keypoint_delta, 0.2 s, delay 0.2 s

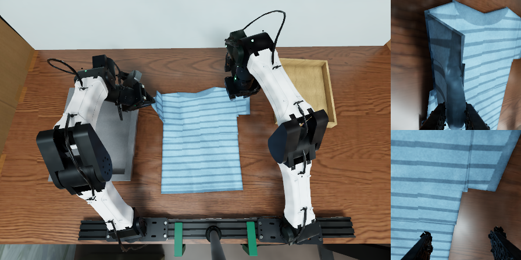R 132 670 371, 1 100 -1, 98 0 20, 41. L -176 677 360, 60 78 19, 78 -62 9, 12. Camera 799, -3 94 35, 100 3 0

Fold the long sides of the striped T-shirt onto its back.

R500500500496500500505500501 L465540496529462503544465507
